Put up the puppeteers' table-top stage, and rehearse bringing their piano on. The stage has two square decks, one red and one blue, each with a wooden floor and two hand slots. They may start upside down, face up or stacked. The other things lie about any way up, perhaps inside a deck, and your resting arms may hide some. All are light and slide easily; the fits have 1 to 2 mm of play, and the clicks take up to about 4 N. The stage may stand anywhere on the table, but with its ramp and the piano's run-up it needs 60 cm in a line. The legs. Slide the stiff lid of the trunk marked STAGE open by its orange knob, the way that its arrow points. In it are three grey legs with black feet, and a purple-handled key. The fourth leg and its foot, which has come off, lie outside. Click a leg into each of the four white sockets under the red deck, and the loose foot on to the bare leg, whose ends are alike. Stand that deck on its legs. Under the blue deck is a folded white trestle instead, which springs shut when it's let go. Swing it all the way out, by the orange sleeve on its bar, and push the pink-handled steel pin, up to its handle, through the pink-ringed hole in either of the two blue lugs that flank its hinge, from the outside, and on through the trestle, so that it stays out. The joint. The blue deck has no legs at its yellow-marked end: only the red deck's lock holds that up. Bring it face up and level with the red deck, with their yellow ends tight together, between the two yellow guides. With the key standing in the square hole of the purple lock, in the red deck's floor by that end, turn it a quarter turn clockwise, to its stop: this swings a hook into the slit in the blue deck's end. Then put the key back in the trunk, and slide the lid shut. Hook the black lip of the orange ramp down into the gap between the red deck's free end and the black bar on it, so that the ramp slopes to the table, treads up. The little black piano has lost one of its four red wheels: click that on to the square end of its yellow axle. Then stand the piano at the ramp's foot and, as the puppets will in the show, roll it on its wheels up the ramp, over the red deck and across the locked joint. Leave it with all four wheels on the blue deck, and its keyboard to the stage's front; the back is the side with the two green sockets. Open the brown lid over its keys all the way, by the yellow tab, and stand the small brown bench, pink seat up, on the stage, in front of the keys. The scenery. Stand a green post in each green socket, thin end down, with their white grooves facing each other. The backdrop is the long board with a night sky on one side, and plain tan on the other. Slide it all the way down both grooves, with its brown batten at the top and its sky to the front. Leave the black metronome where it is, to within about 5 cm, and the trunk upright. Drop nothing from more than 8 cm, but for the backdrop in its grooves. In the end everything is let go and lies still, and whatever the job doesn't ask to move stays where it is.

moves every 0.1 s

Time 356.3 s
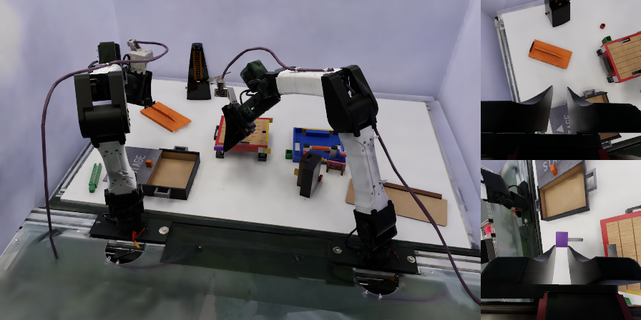C540 R491692491424562484524551583025 L430679529535558574591499458029

R539485487490496503490 L529505507509515499500
R540485487488496503490 L529504507510516499500
R540485485485496503490 L531504505511517498500
R543485484482496503490 L536506504512518498500
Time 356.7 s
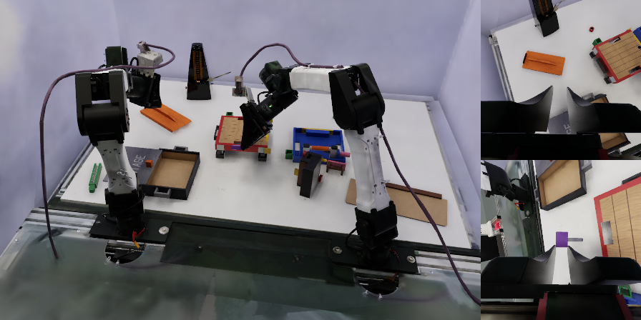C540 R503692492423561479525558577025 L436681531544552573585502447029

R538484486478497504490 L543507502513521498500
R529485489474498505490 L547506501515524498500
R515490485477497505490 L550504498518526498500
R507492481481497504490 L551504494519527498500
